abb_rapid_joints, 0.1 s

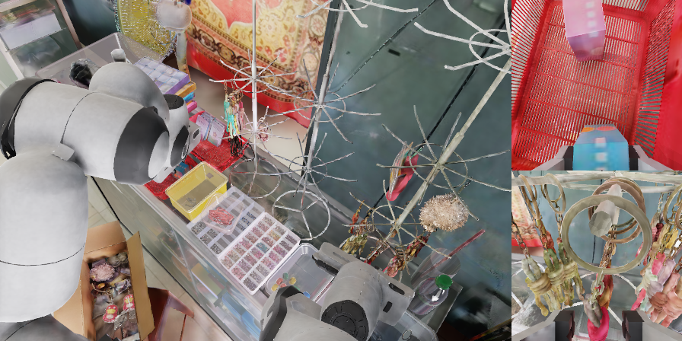R joints 65 36 -24 -128 40 204 44, 545 24 157, 73 12 -67, 16 -99 0, 35. L joints 13 37 19 -119 -9 156 -20, 485 638 51, -3 13 -99, 98 21 0, 27. Camera 147 -3 888, 46 42 -78, 68 -74 0
T_ROB_R: MoveAbsJ [65.3,35.6,-24.1,-127.7,39.7,204.5,43.5], vmax, fine, tool0;
T_ROB_R: g_MoveTo 35.3;
T_ROB_L: MoveAbsJ [13.1,36.6,19.3,-119.2,-9.2,156.0,-20.0], vmax, fine, tool0;
T_ROB_L: g_MoveTo 27.1;

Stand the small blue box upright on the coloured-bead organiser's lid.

T_ROB_R: g_MoveTo 34.9;
T_ROB_L: MoveAbsJ [12.1,34.1,20.4,-120.2,-8.3,154.5,-20.4], vmax, fine, tool0;
T_ROB_L: g_MoveTo 22.9;
